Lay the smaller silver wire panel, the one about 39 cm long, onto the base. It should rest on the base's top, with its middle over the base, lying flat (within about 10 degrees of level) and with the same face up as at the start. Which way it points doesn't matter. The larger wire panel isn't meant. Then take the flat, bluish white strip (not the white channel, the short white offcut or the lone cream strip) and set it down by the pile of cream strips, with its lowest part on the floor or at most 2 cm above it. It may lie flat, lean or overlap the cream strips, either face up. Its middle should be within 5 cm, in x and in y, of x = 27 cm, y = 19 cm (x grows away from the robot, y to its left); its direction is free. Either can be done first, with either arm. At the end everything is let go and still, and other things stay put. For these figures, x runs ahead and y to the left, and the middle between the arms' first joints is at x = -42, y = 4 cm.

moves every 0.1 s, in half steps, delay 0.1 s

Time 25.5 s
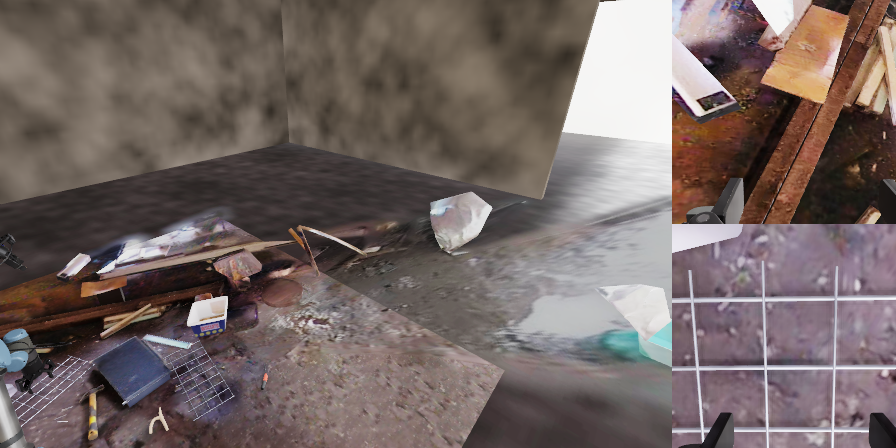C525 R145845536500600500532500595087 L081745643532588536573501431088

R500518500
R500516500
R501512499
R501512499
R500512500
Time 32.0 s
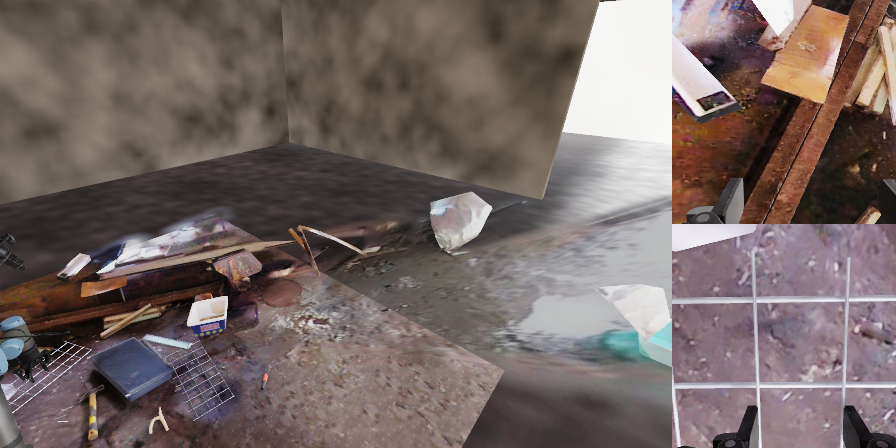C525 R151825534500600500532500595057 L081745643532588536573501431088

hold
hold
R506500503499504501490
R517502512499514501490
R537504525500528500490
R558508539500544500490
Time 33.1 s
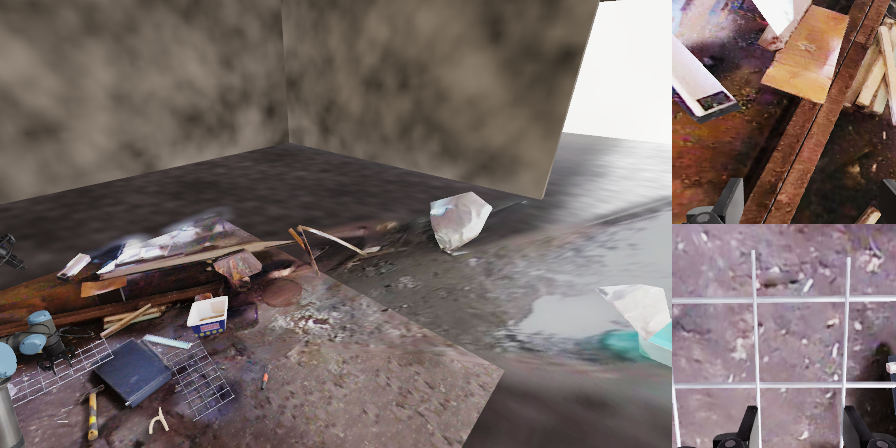C525 R173827545500600500576500565057 L081745643532588536573501431088

R648516550500592500490
R653516543500592500490
R655518536500592500490
R650518529500588500490
R644518521500582500490
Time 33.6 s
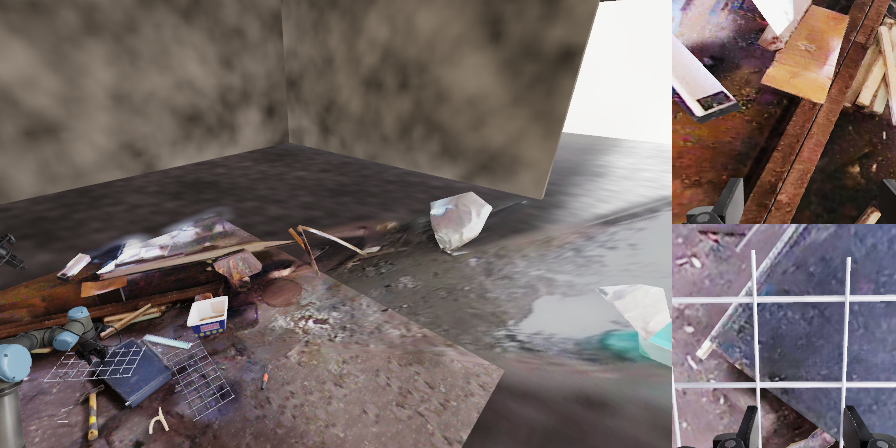C525 R207830555500600500600500499057 L081745643532588536573501431088

R633516513500574500490
R617516508500566500490
R596514503500554500490
R574510502500542500490
R545506501500524500490
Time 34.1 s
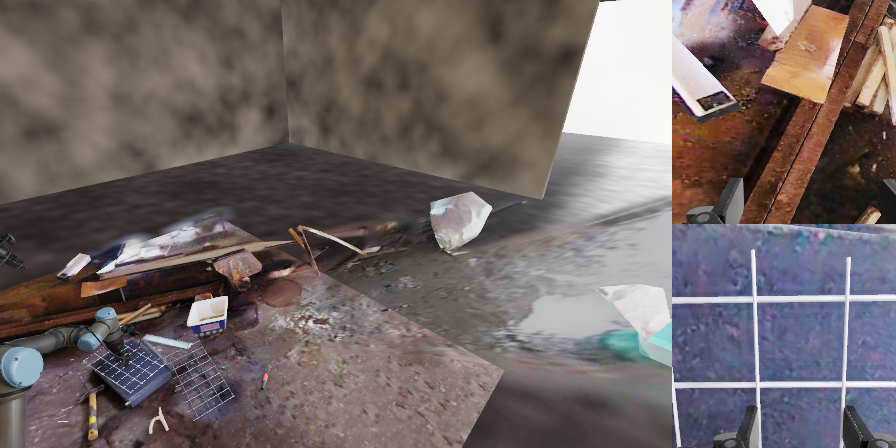C525 R234833557500600500586500449057 L081745643532588536573501431088

R521504502500512500490
R506504500
hold
hold
hold
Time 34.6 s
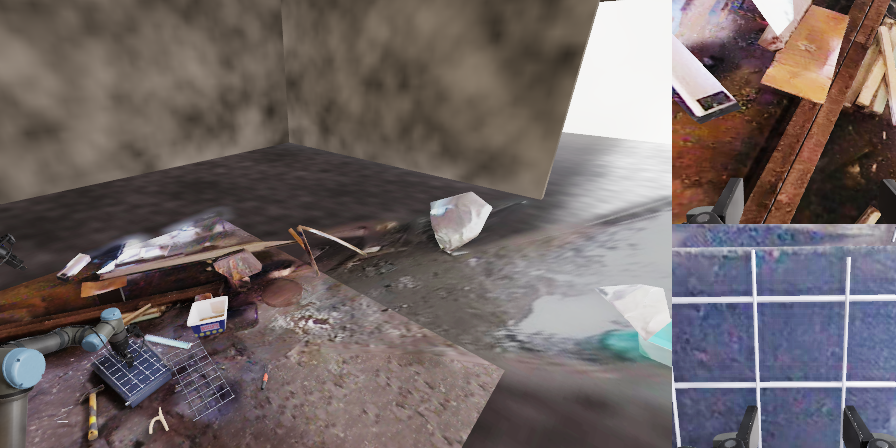C525 R238834557500600500581500442057 L081745643532588536573501431088

R500508500
R500514500
R500520500
R500522500
R500520500
R501520499
R500516497
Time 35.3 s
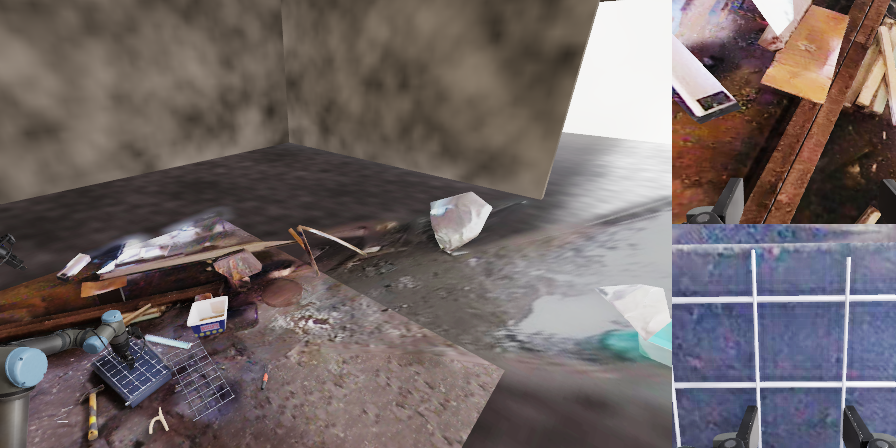C525 R238838557501600500581500442057 L081745643532588536573501431088

R500514497
R499508499
R500508500
R500504500499500501523
R500502500499500501523
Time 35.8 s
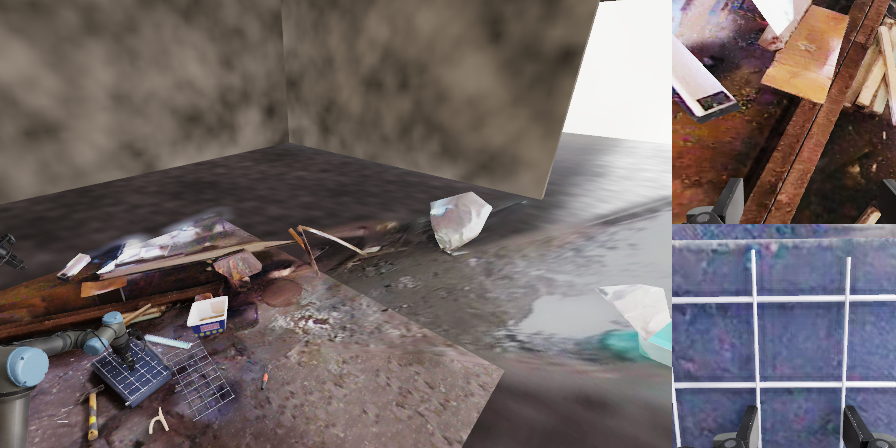C525 R238840557500600500581500442057 L081745643532588536573501431088

R500498500500500500523
R500498500500498500517
R500498500500498500505
hold
R500478500
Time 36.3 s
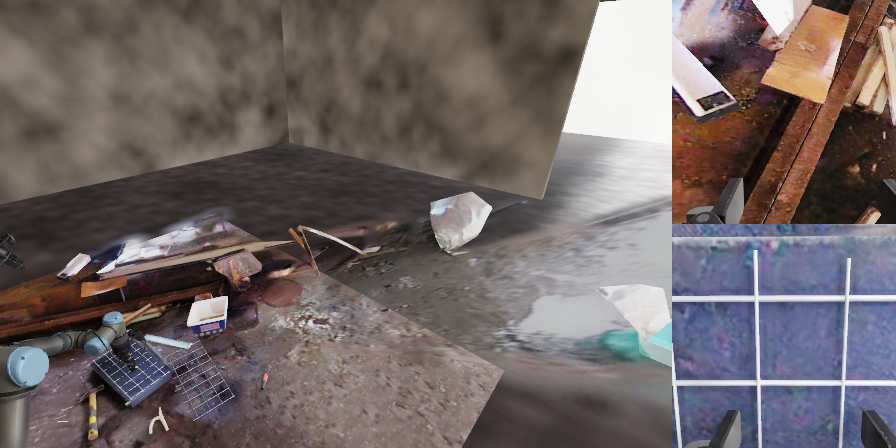C525 R238840557500600500582500442079 L081745643532588536573501431088

R500462500
R500426500
R500406500
R499386501
R499388501
